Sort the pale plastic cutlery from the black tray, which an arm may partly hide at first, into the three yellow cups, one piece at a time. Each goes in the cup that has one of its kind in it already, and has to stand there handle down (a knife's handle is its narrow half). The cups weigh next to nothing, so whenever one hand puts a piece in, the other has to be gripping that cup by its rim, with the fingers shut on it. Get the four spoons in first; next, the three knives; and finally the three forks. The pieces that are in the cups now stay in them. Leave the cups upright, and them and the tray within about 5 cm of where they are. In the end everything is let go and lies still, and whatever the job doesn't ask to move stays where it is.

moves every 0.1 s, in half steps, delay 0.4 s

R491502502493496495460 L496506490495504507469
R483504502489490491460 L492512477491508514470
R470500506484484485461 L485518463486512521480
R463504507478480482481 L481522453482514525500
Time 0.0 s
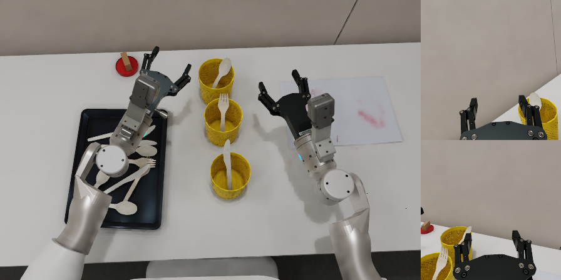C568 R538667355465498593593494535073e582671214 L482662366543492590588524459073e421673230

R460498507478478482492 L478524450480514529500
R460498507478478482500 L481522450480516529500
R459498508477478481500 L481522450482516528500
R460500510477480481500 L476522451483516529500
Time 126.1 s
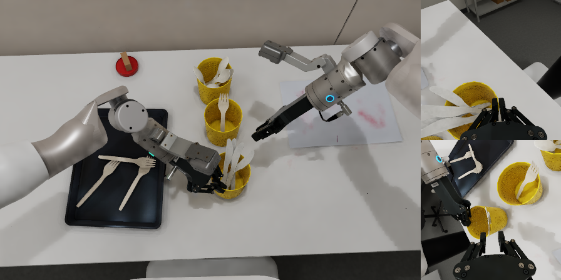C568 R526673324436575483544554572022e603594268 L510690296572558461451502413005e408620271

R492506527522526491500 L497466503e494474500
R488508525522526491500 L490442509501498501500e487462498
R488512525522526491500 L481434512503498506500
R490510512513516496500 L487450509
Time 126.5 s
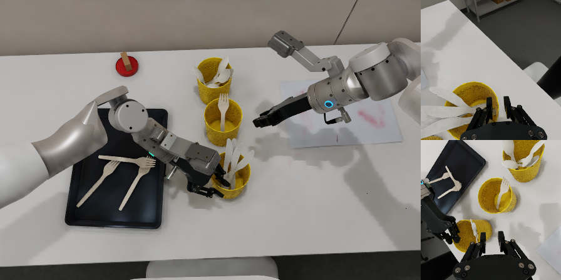C568 R527672332441580510562538568022e610594261 L510689296571558461450502413021e408620271

R488512511513514496500 L471464519507494513500
R486516524519522494500 L447472525507490526500
R482514513513516493500 L452476525508492520500
R480518513513516493500 L452492525508492523500
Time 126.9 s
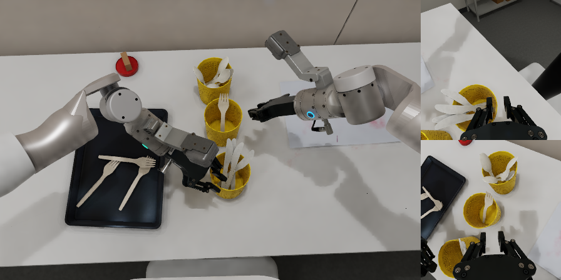C568 R525673337450580532576524560022e611596260 L508680297571559461451501413021e405613270

R481520526520524492500e478530529 L438508527510490532500
R481520509512516495500e484526521 L458502520508494520500
R478520509513516496500 L460512518508492520500
R481518526520524492500 L444526522509488530500e500466497
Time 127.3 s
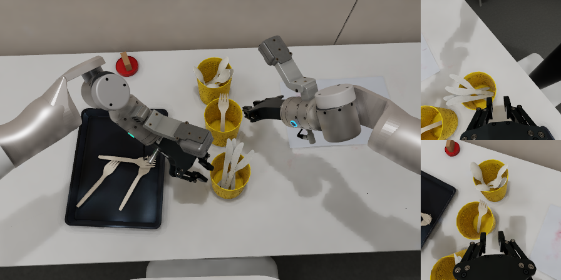C568 R524676341457579545583516553022e610598261 L501675301565568467455499411021e402607268

R478520509512514495500 L458516517506492521500e503468497
R492512500 L460520518508494523500
R504504502 L448534523510490529500
L460526515508492520500
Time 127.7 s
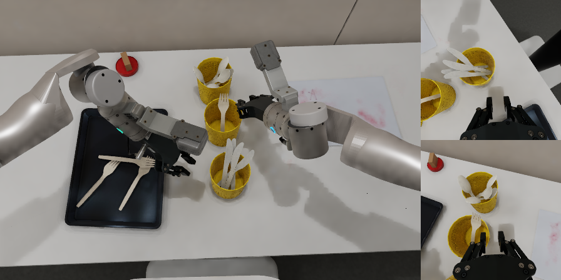C568 R521679347471573562592504538022e606602266 L490678306551582476462496408021e401602267

L461526514506494521500
L448534521509490527500
L460528515506492521500
L458530514506492521500
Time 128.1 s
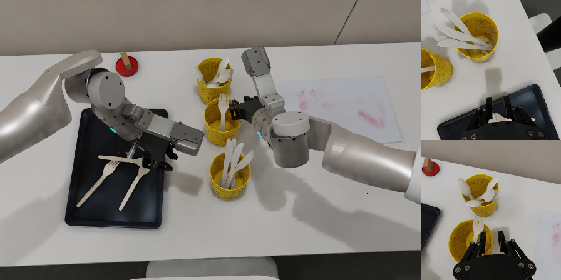C568 R518681347474571565594502535022e603605269 L482682309538591483468496405021e402597267

L450536522510490529500
L460528515508492523500
L463526513506494521500
L457530518508492523500
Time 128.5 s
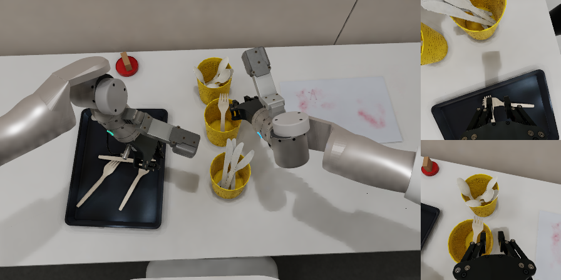C568 R519681348474571565594502535022e603605269 L472689313523597490475496403021e403595267

L458530517506492521500
L476518509504496513500
L480514508502496511500
L478516509502496511500
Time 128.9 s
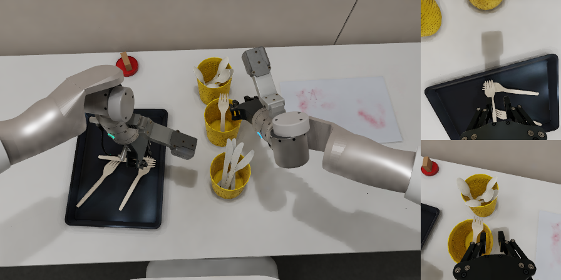C568 R519681348474571565594502535022e603605269 L463695316506600496481497402021e406595269

L478518509504496510500
L481514509504496510500
L484510506502496509500
L487510507501496507500
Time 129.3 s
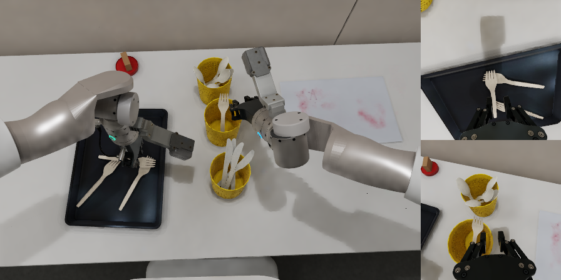C568 R519681348474571565594502535022e603605269 L458699318496600499484498401021e409595271

L486510505503496506500
L486510505503498506500
L487510504501498507500
L493506501
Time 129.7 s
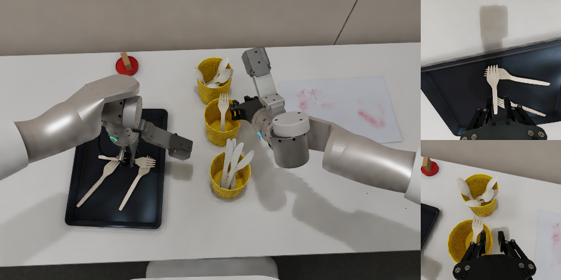C568 R519681348474571565594502535022e603605269 L455701320490599501487499401021e411595273

L497502503
hold
hold
hold
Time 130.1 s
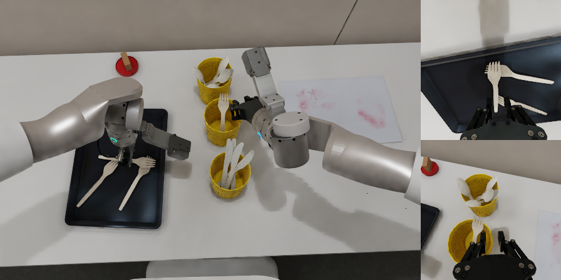C568 R519681348474571565594502535022e603605269 L453703320486599502488500401021e412596273

hold
R500504500 L497506500500500500506
R499508501 L497508500500500500506
R497512500 L497512500
R494514500 L499514501
R496512498 L499512501
R496512498 L499512501
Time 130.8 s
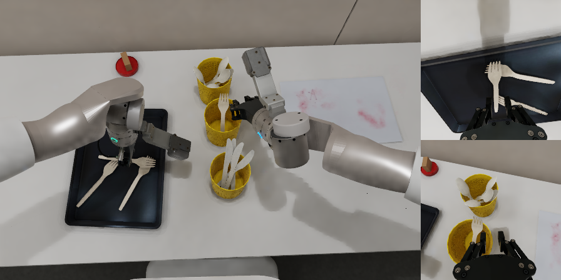C568 R519681348475571566594502535022e603605269 L452703320485599502488500401024e412596274

R496514498 L499514501501502499500
R496512498 L500512500
R496512498 L499512499
R496514498 L500514500
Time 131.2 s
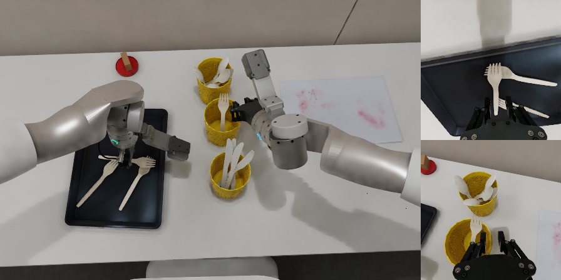C568 R519684348475571566594501534022e602606270 L452706320485599502488500401027e412598274

R496514498 L500512500
R496514498 L500512500
R496512498 L500514503e497518500
R497512497 L500512503e497518500
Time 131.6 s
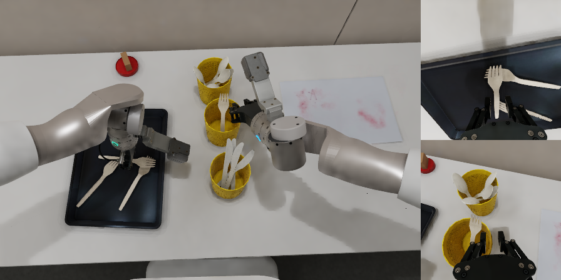C568 R519686348475571566594501534022e601607270 L452708320486599502488500401027e412599274

R496512498 L503510500
R496514498 L503508500
R496512498 L501506501
R497506500 L501504501
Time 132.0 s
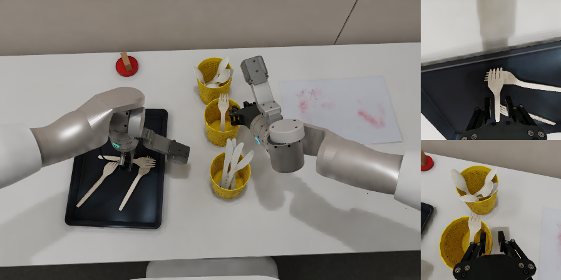C568 R519689348475571566594501534022e601608271 L451711321485599502487501401027e412601274

R496502498 L503504503
R496500498 L503506503
R496500498 L501506501
R496500498 L503506500
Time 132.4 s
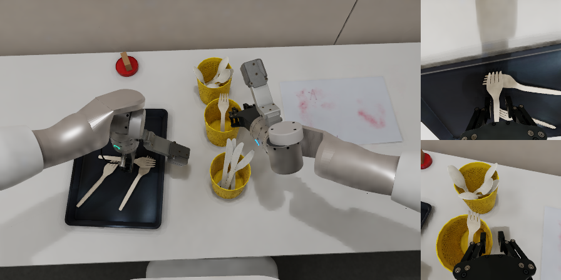C568 R519691348475571566594501534022e601609271 L451712320486599502487500401027e412603274

L501508499
L501508499
R500500500 L500500500
hold
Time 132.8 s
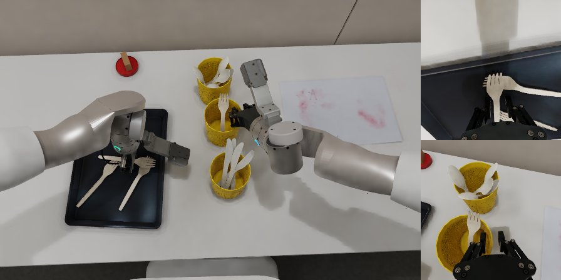C568 R519691348475571566594502535022e600609271 L451714320486599502488500401027e412604274

L500498500
hold
R500500500500500500478 L500500500
R500500500500500500478 L500502500
R501500501500500500488 L500504500500500500487
L500506500500500500487
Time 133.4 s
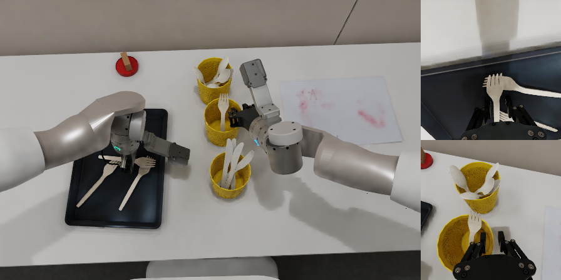C568 R518691348474571565594502535022e600609271 L451714320486599502488500401027e412604274

L499504499500500500477
L500502500500500500484
L500486500500500500490
L501470501500500500491
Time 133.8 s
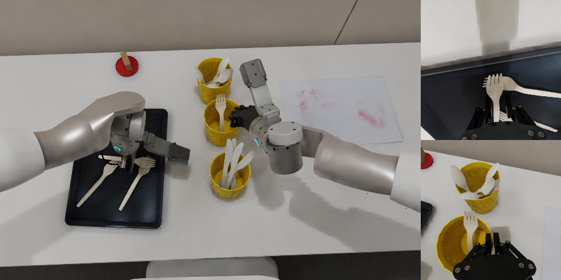C568 R518691348474571565594502535005e600609271 L451714320486599502488500401019e412604274

L501458501500500500491
L501460501
L501466501
L501480501
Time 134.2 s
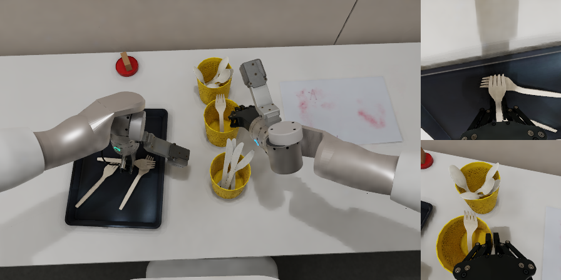C568 R518691348474571565594502535005e600609271 L451714320486599502488500401010e412604274

L501484501
L501482499
L503480500
L503482500
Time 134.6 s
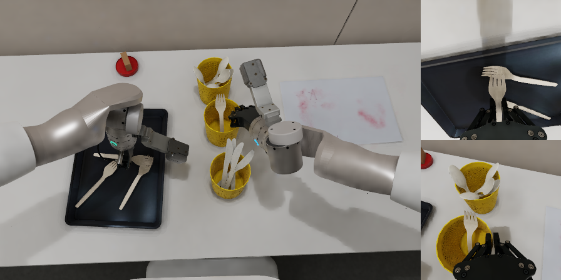C568 R518691348474571565594502535005e600609271 L451706320485599502487500401010e411599273

L503482500
L503482500
L503486500
L503492500
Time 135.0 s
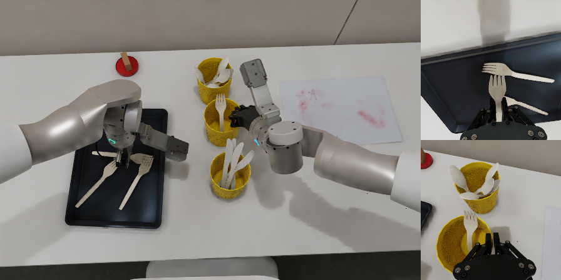C568 R518691348474571565594502535005e600609271 L451704320485599502487500401010e411598273

L503496500
L503496500
L503496500
hold
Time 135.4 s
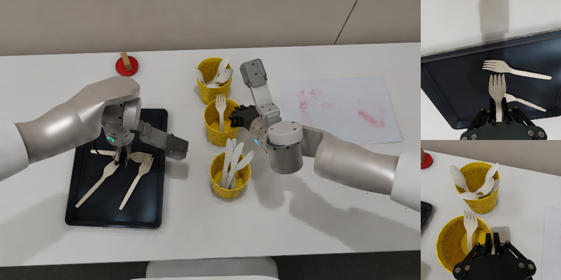C568 R518691348474571565594502535005e600609271 L451701320485599502487500401010e410596272

hold
hold
L515484505500498492491
L531470513499496482491
L551450523500496470491
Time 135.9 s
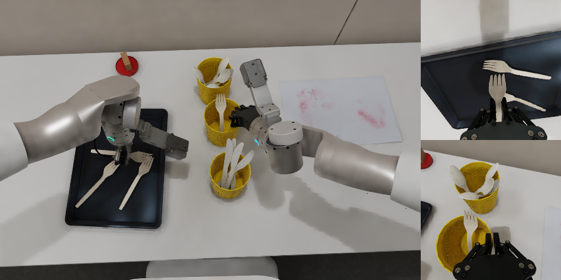C568 R518691348474571565594502535005e600609271 L451701320486599502488500401010e410596272

L561438531499494463491
L567430534500492462491
L565430535500492462491
L565434532499494460491
L562440532499492460491
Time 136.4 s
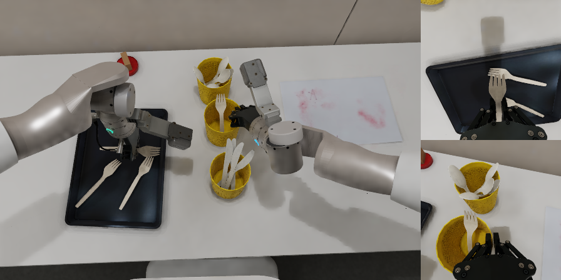C568 R518691348474571565594502535005e600609271 L459694322501600500490500400010e408595271

L558446531497492462491
L555450531497492462491
L553456530497492462491
L551462529499492460491
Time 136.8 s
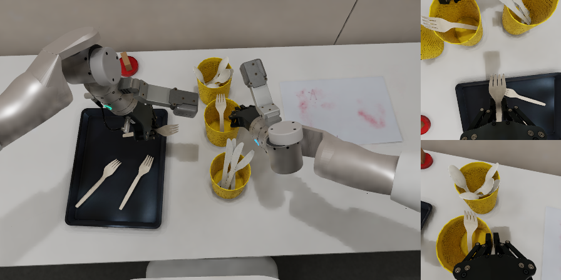C568 R518691348474571565594502535005e600609271 L472681327526597499494501400010e405596269

L548466529499492460491
L546470529497492462491
L543472529497492462491
L543476529497492462491
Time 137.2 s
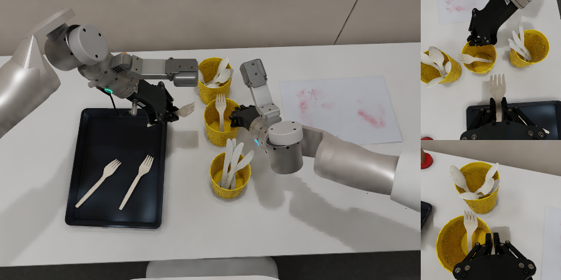C568 R518691348474571565594502535005e600609271 L484670332551586499500499400010e404599269

L543480529497492462491
L544482527497492462491
L543486526497494462491
L541492524497494462491
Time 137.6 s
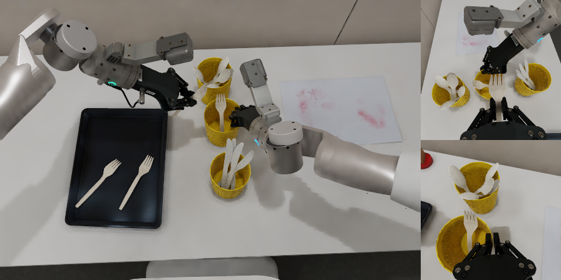C568 R518691348474571565594502535005e600609271 L494662338573568501504497400010e404606269

L532526517496494469491
L524554511495494474491
L511572500498496486491e517562495
L502576496e513552493
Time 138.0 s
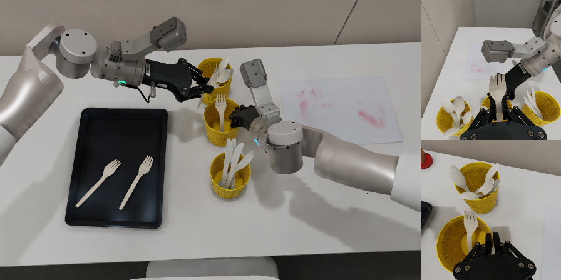C568 R518691348474571565594502535005e600609271 L505656344591542505508494400010e406615270

L497568494
L497558494
L497548494
L499534496
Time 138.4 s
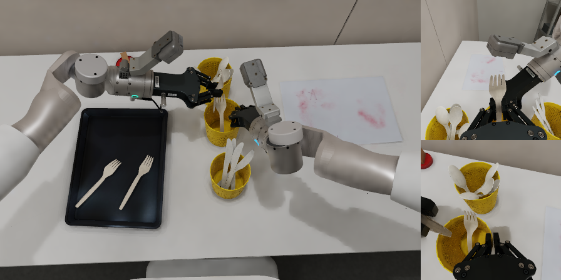C568 R518691348474571565594502535005e600609271 L509666345596528507509491401010e410626270

L499528496
L499528496
L497530494
L499526496
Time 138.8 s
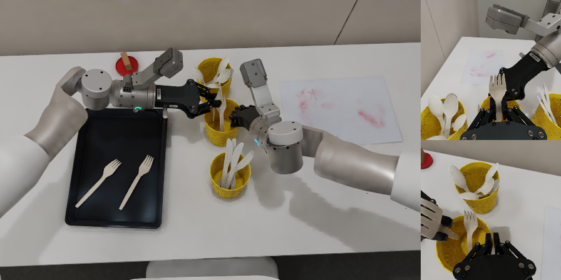C568 R518691348474571565594502535005e600609271 L508675344596527507510491401010e411631270

L499524496
L499524496
L499524496
L500522497499500499491
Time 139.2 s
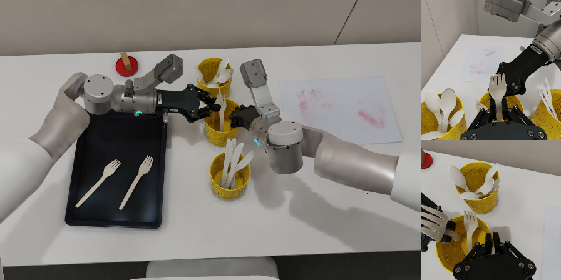C568 R518691348474571565594502535005e600609271 L508679344596527507510491401010e412632270

L500516497
L499510499
hold
hold
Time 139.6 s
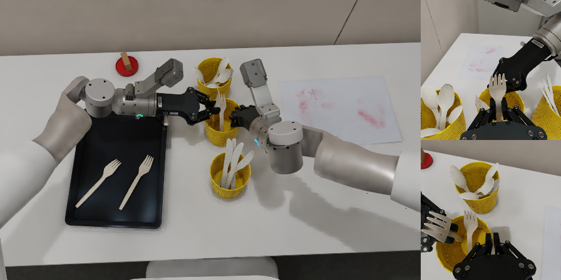C568 R518691348474571565594502535005e600609271 L508682343596527507510491401010e413634270

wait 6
L500500500500500500525
L500500500500500500525
L500500500500500500520
hold
hold
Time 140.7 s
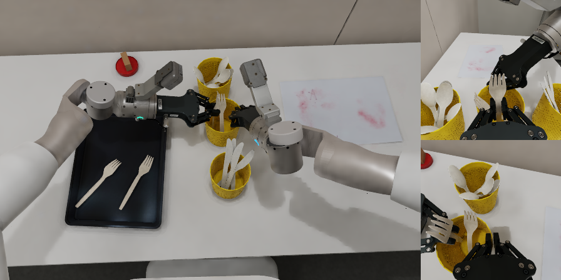C568 R518691348474571565594502535005e600609271 L508683343596527507510491401010e414635270

hold
hold
L483492499497496506500
L465484497494492511500
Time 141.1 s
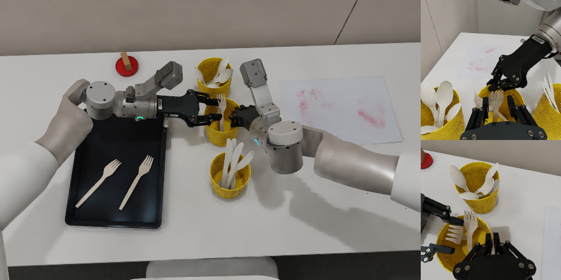C568 R518691348474571565594502535005e600609271 L508683343596526507510491401033e413634269

L443474498492486515500
L437470493491484519500
L451476494492490515500
L458482487491486517506
L453494481486480524506
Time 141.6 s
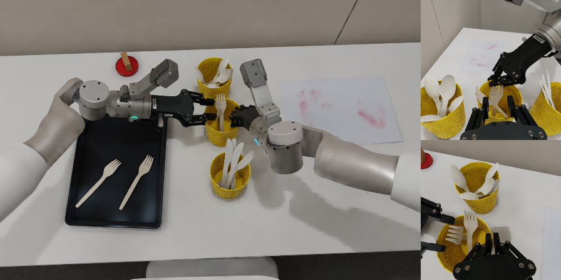C568 R518691348474571565594502535005e600609271 L504683343595530509513488402033e410633268

L452496474486478526500
L460498474486478526500
L467506470483480526500
L469508472483480526500
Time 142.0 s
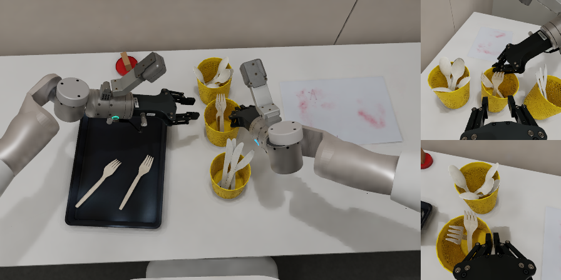C568 R518691348474571565594502535005e600609271 L492680341587545518528482406037e398625262

L470512470485478528500
L470512470486478526500e489500485
L472512469486480526500e495504491
L472518469485480525500
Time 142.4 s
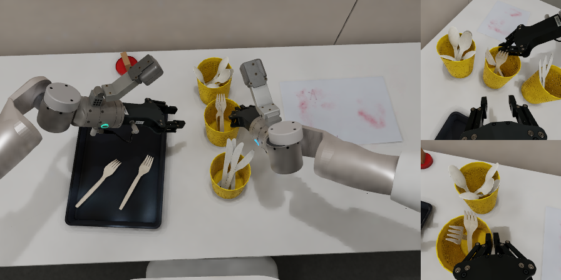C568 R518691348474571565594502535005e600609271 L483681336573564524547479414039e391619256

L472522469485480528500
L469526469485480528500
L473530468485482528500
L469534469485482528500
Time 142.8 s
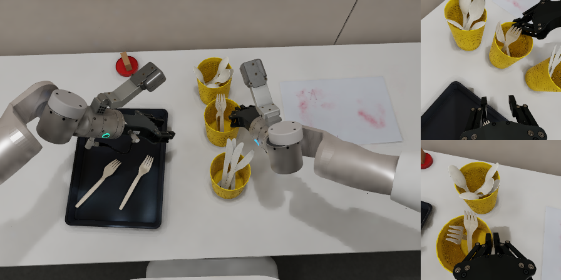C568 R518691348474571565594502535005e600609271 L476686331555579527565480426039e390619254

L473534471485484525500e515480522
L473534473488486522500e512472522
L472526485492488521500
L485512492497494511500
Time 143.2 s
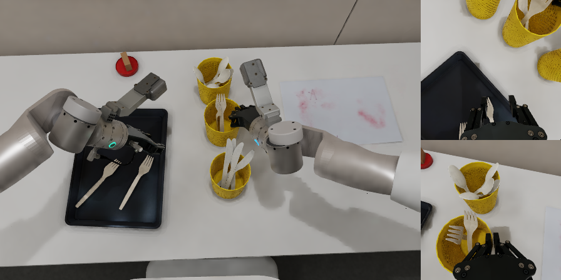C568 R518691348474571565594502535005e600609271 L469692324533591523579487440039e391619256

L490510495497496508500
L488510492497494508500e508480512
L489512494497494508500e509476513
L486508497498496510500
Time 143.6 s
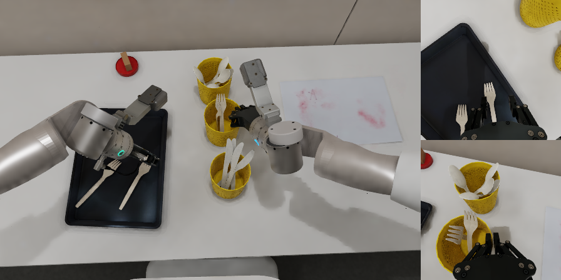C568 R518691348474571565594502535005e600609271 L465698319518597518586493449039e394616259

L490508495497496508500
L490508495497496508500
L490508495498496507500
L492506497497496506500
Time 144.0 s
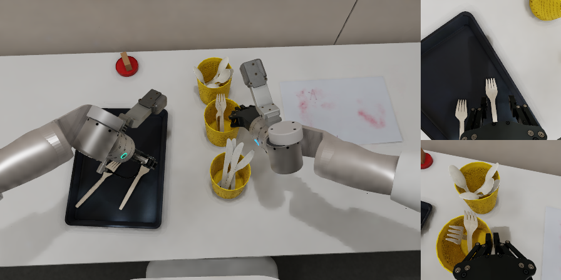C568 R518691348474571565594502535005e600609271 L463701317512598515588496452039e395614261

L496502498e507484507
L498498504e504484504
L497496506
L498498504
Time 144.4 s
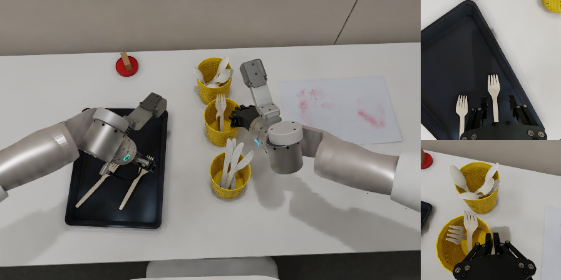C568 R518691348474571565594502535005e600609271 L461703316507599513589499455039e397613263

L499498501
hold
L500502503
L500506503497500503500
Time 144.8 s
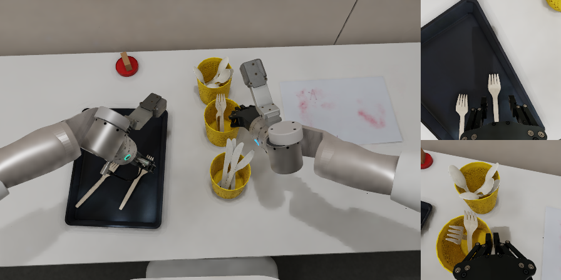C568 R518691348474571565594502535005e600609271 L461703316506599512590500456039e398611264

L500512503493500504500
L499516501493500504500
L499514501494500503500
L500516497491500502500e519486518
L501516499490500504500e525484521
L497512506494500505500
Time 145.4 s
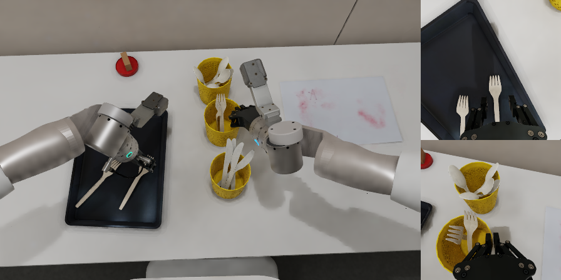C568 R518691348474571565594502535005e600609271 L461704317504599510590501456039e400611266

L498512504496500504500
L500514500494500503500
L500516497493500501500
L499516499e517490512
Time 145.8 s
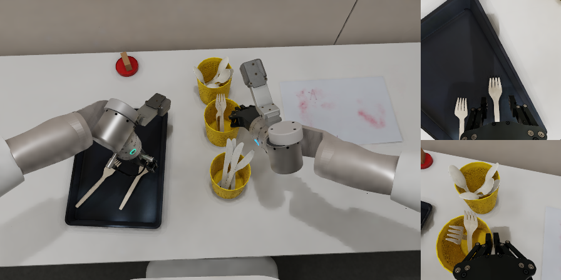C568 R518691348474571565594502535005e600609271 L461707317502600505590500455039e403610269

L499518499e515486511
L496512504500500503500
L497510503
L500510500
